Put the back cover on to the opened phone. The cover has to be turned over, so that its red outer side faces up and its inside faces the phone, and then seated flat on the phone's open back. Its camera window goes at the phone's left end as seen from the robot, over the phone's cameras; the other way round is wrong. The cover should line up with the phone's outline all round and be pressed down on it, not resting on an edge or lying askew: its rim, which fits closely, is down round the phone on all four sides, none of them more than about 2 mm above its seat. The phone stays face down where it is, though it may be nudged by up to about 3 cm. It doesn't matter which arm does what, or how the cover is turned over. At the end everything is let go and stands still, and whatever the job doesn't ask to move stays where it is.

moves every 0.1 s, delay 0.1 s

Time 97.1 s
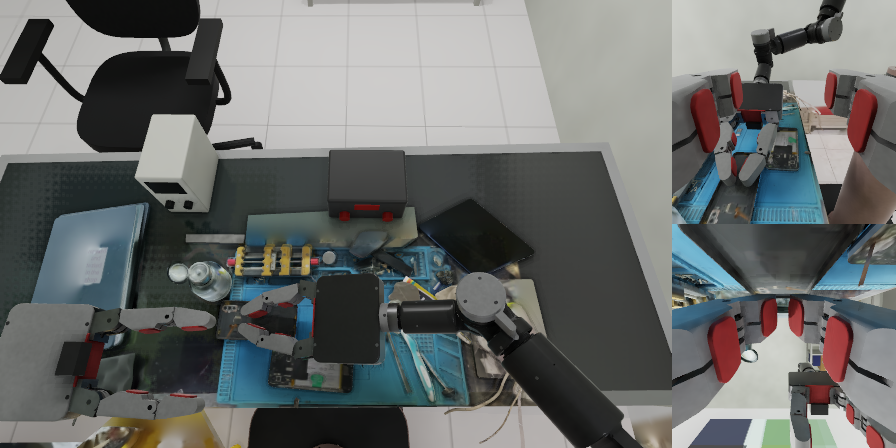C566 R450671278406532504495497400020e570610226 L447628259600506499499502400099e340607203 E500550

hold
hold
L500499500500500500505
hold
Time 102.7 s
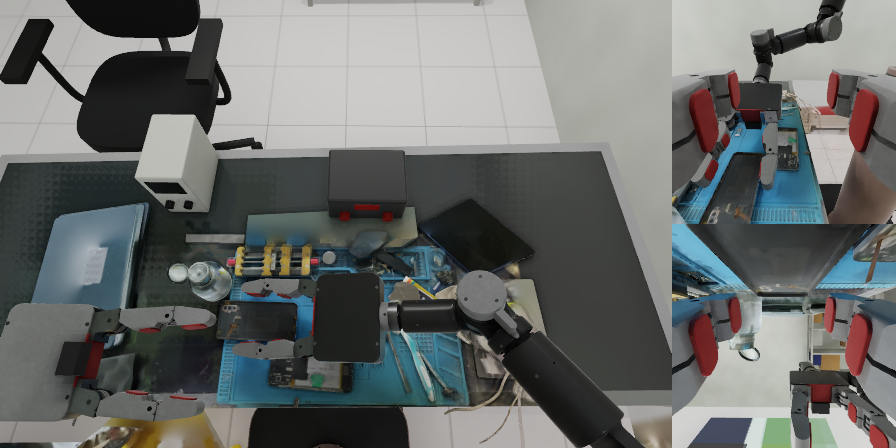C566 R449670279405532504494497400094e569609226 L447628259600506499499502400096e340607203 E500550

hold
L500500500500500500505
hold
hold
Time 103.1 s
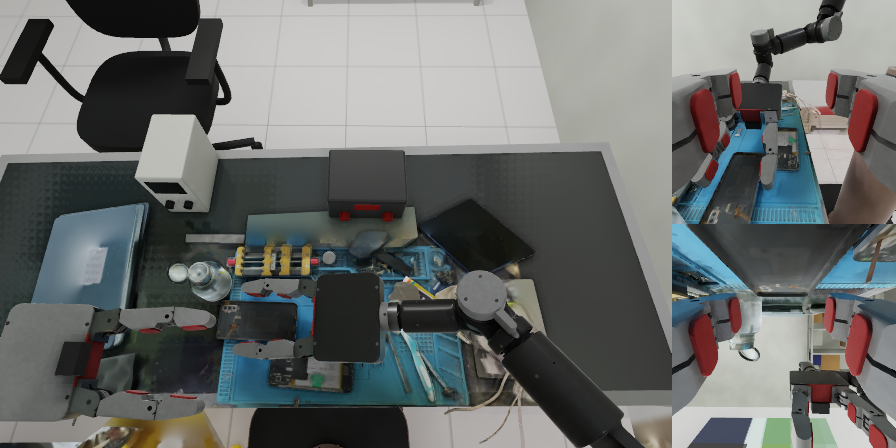C566 R449670279405532504494497400094e569609226 L447628259600506499499502400092e340607203 E500550

L500499500500500500507
hold
hold
L501500500500500500505
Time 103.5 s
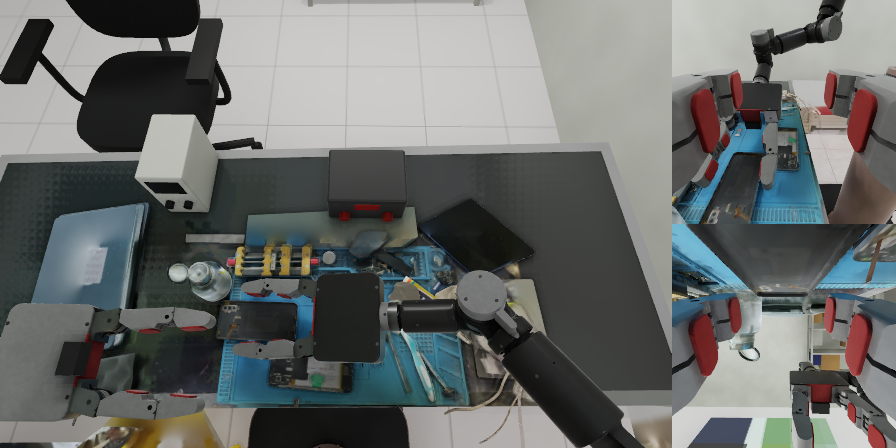C566 R449670279405532504494497400094e569609226 L447628259600506499499502400099e340607203 E500550

R500500501
R495499502
R492500502 L500499500500500500506
R489500503500501501500
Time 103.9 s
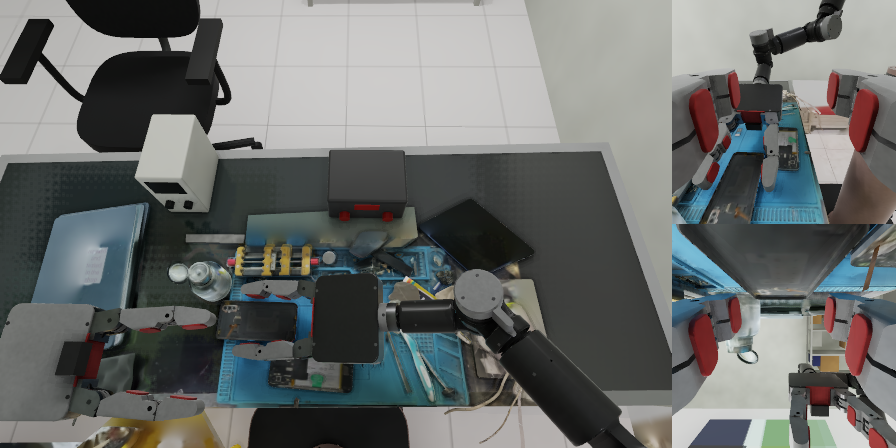C566 R448671279406532504495497400094e568607228 L447628259600506499499502400095e340607203 E500550

R489502503
R493504502e493493513 L500500500500500500506
R497506501e497499508
R499508500 L499502500
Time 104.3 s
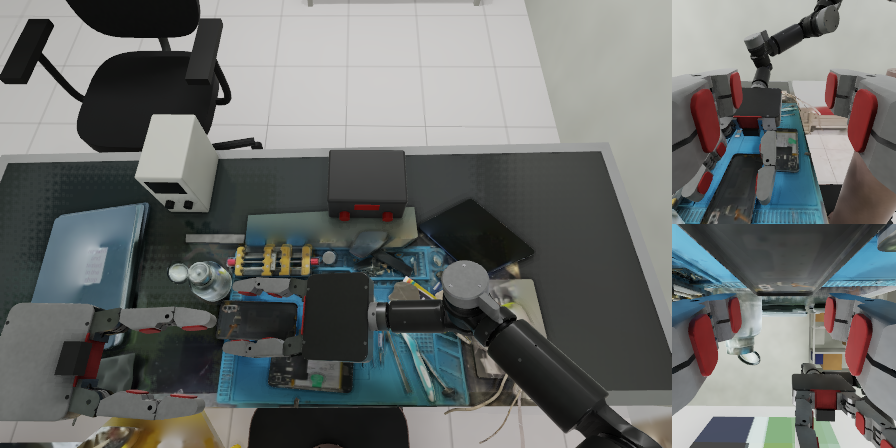C566 R445672281405531506493498400094e565604232 L447628259600506499498503400093e340608203 E500550

R499504500 L500499500500500500506
R499502501e499505502 Le497505499
R500502501
L500498500500500500506
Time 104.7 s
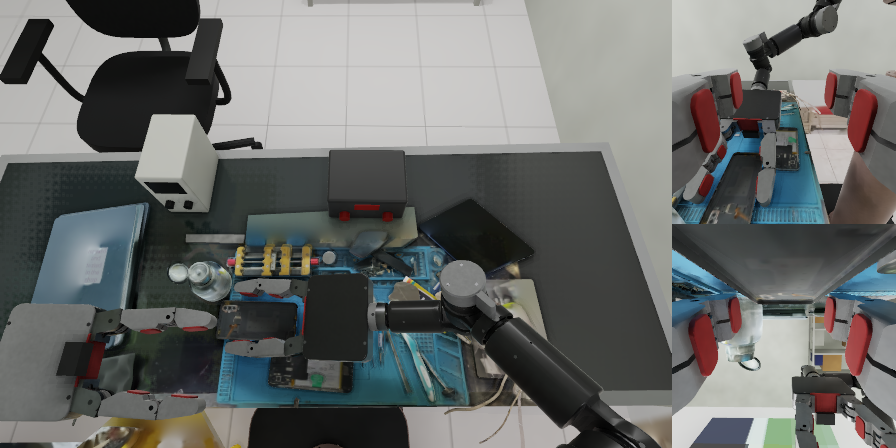C566 R445674280405531505494497400094e564605232 L447629259600506499498503400099e339610203 E500550

L500497500
hold
L500499500500500500505
hold
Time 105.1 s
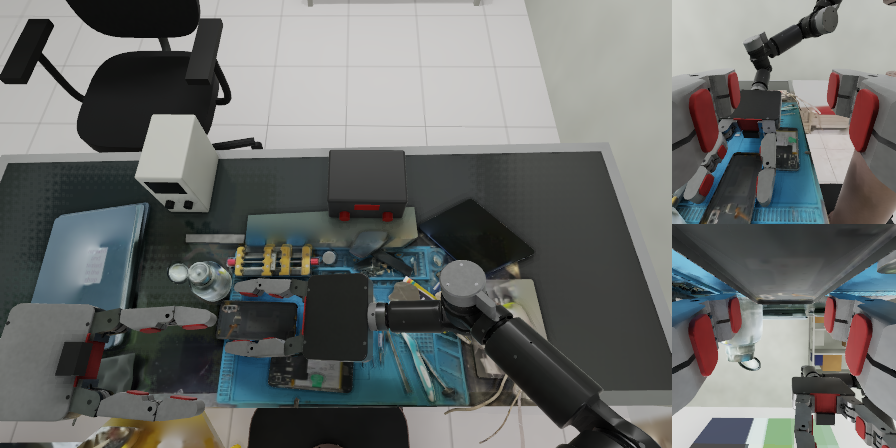C566 R445674280405531505494497400094e564605233 L447628259600506499499503400094e339609203 E500550

hold
hold
hold
hold
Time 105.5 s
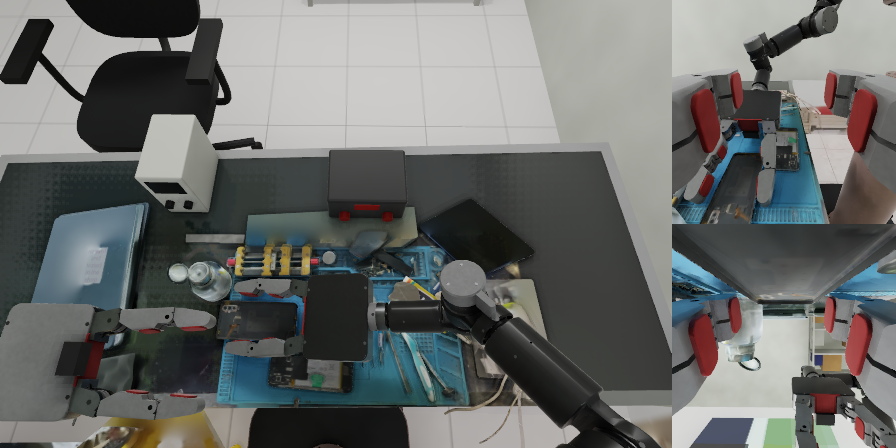C566 R445674280405531505494497400094e564605233 L447628259600506499499503400098e339609203 E500550

hold
hold
hold
hold
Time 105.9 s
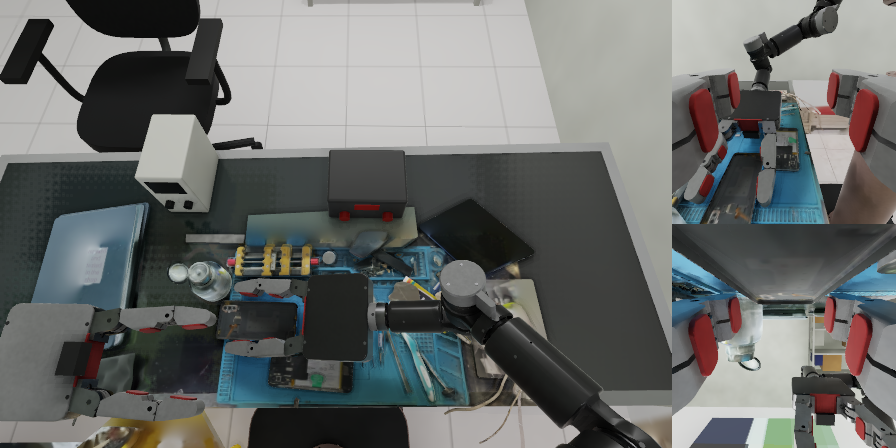C566 R445674280405531505494497400094e564605233 L447628259600506499499503400097e339609203 E500550

hold
hold
hold
hold
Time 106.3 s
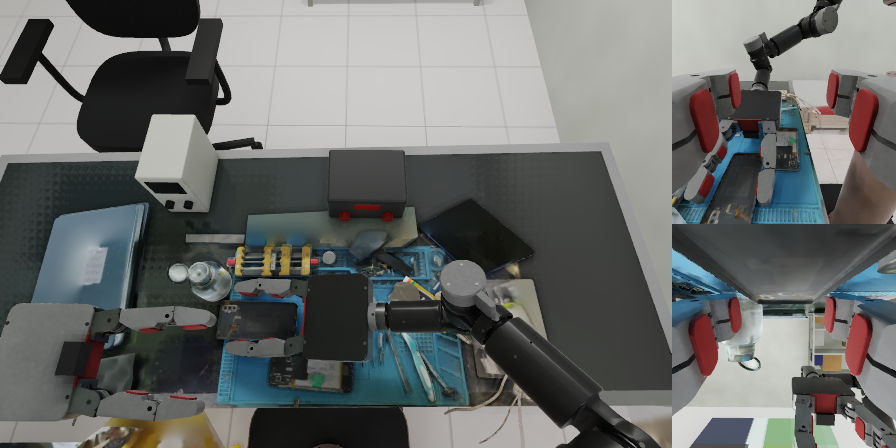C566 R445674280405531505494497400094e564605233 L447628259600506499499503400093e339609203 E500550

hold
hold
hold
L500501500500500500505
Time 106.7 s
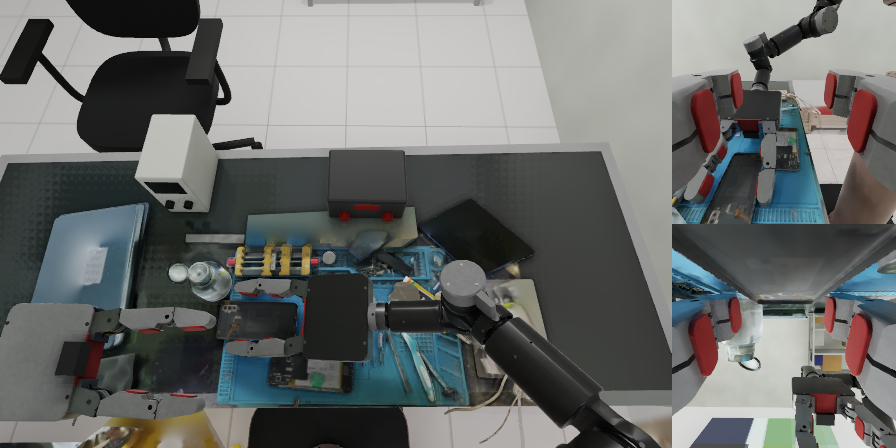C566 R445674280405531505494497400094e564605233 L447628259600506499499503400099e339609203 E500550

hold
hold
L500500500500500500505
hold
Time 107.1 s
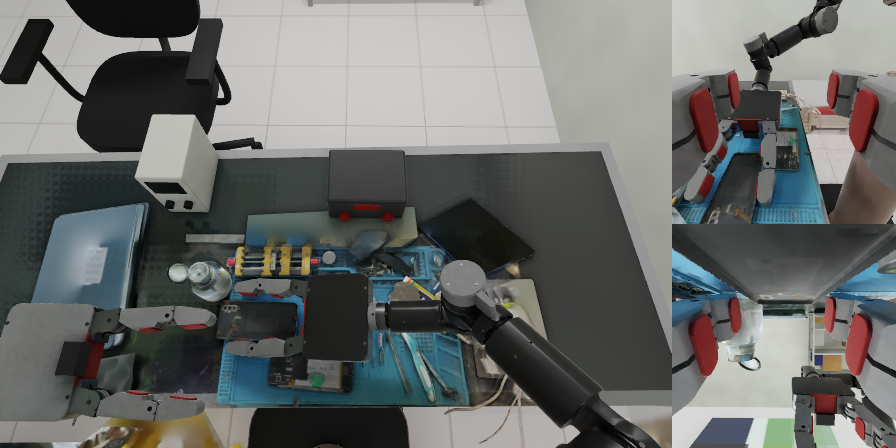C566 R445674280405531505494497400094e564605233 L447628259600506499499503400096e339609203 E500550

hold
L500501500500500500506
hold
hold
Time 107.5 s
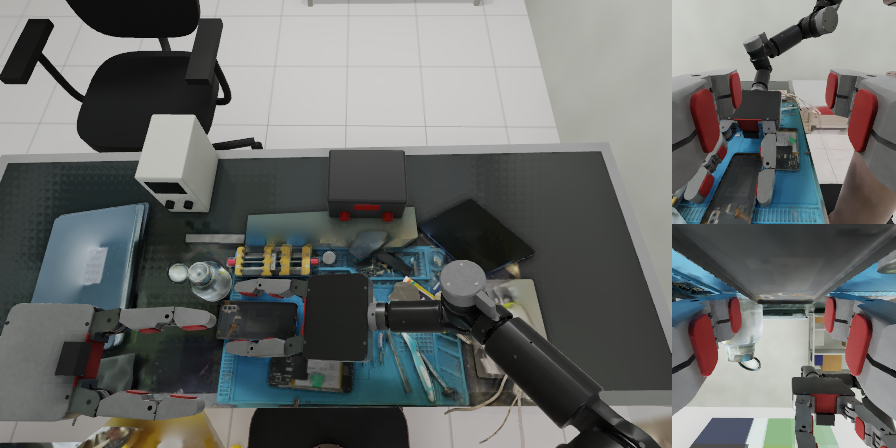C566 R445674280405531505494497400094e564605233 L447628259600506499499503400092e339609203 E500550

L500500500500500500506
hold
hold
L500501500500500500506
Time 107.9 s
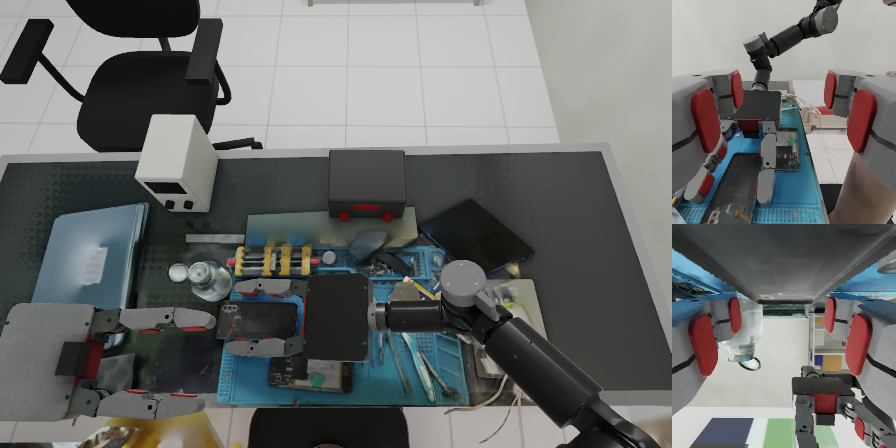C566 R445674280405531505494497400094e564605233 L447628259600506499499503400099e339609203 E500550

hold
hold
L500500500500500500506
hold
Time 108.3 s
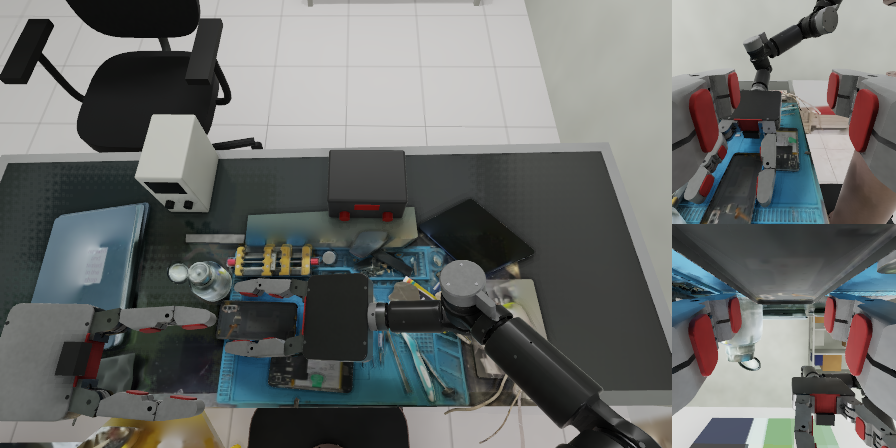C566 R445674280405531505494497400094e564605233 L447628259600506499499503400094e339609203 E500550

hold
L500501500500500500505
hold
hold
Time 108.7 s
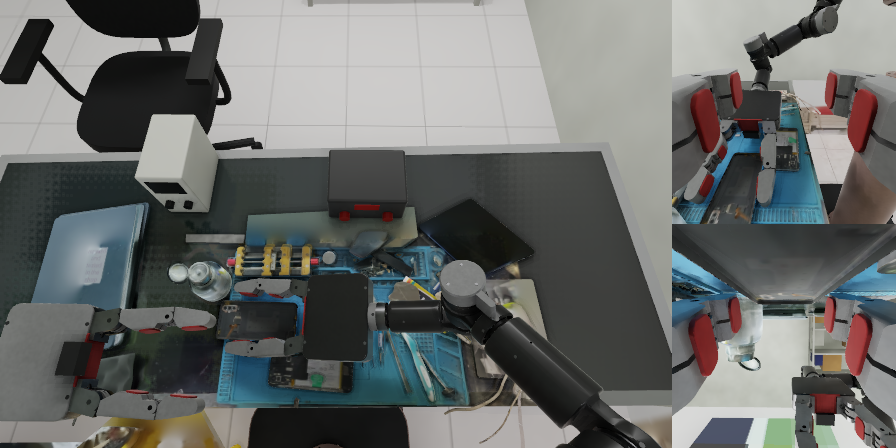C566 R445674280405531505494497400094e564605233 L447628259600506499499503400094e339609203 E500550

L500500500500500500505
hold
hold
hold
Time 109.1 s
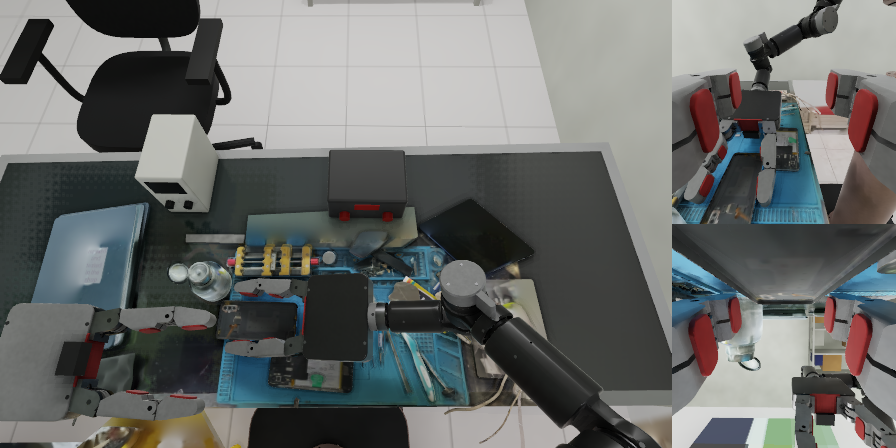C566 R445674280405531505494497400094e564605233 L447628259600506499499503400097e339609203 E500550

hold
hold
hold
hold
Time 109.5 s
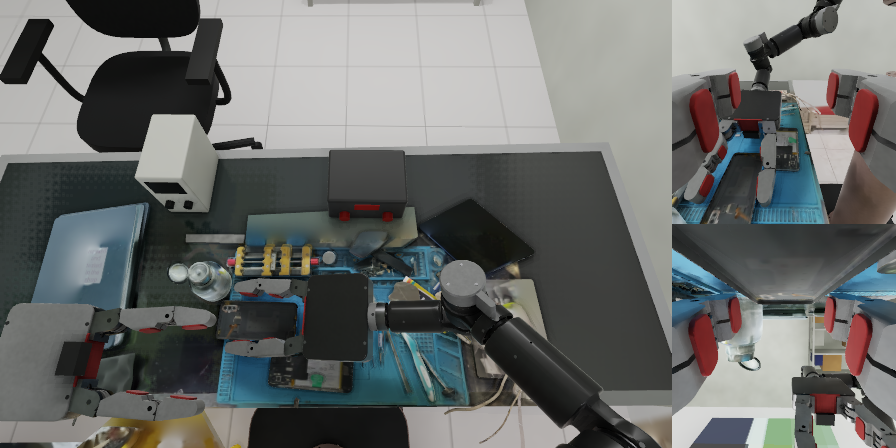C566 R445674280405531505494497400094e564605233 L447628259600506499499503400092e339609203 E500550

R500501500500500500475
R500500500500500500475
hold
L500501500500500500505
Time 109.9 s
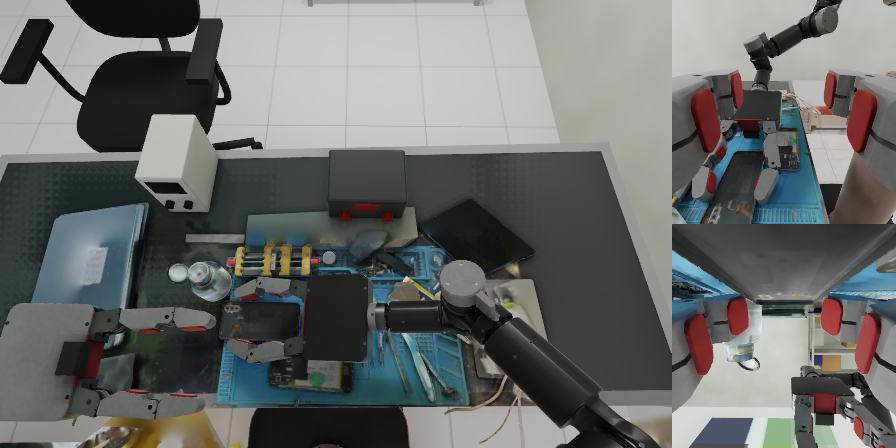C566 R445674280405531505494497400071e564605233 L447628259600506499499503400098e339609203 E500550

hold
hold
L500500500500500500506
hold
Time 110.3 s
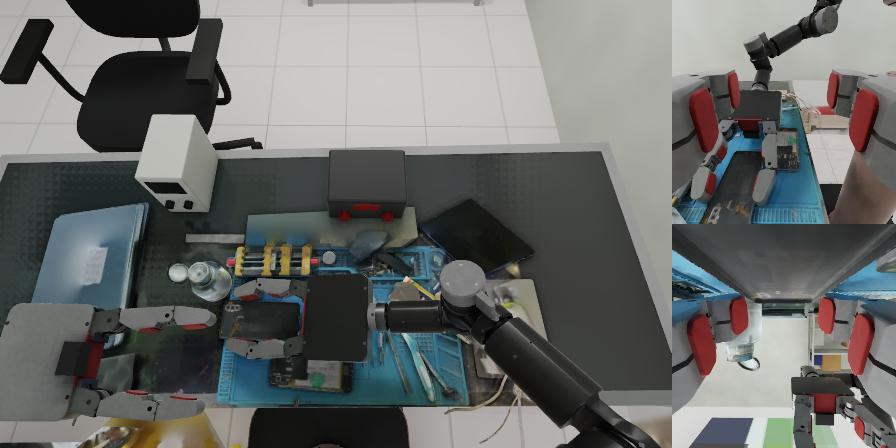C566 R445674280405531505494497400070e564605233 L447628259600506499499503400096e339609203 E500550

hold
L500501500500500500507
hold
hold
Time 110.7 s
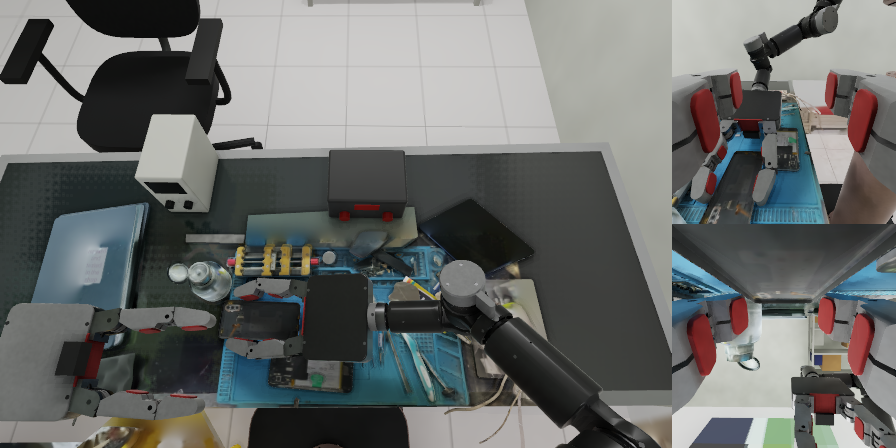C566 R445674280405531505494497400070e564605233 L447628259600506499499503400095e339609203 E500550

hold
hold
hold
hold
